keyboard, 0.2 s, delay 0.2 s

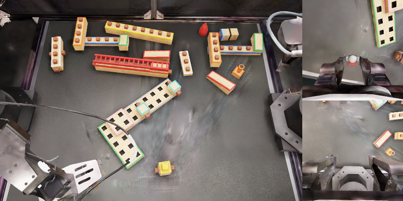R 283 441 247, -31 95 -1, -1 1 100, 54. L -160 653 65, 18 98 9, 91 -20 37, 28. Camera 729, 0 91 41, 100 0 0

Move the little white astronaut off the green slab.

R> x1 L> a2 s2 i5 e15 l1 x28
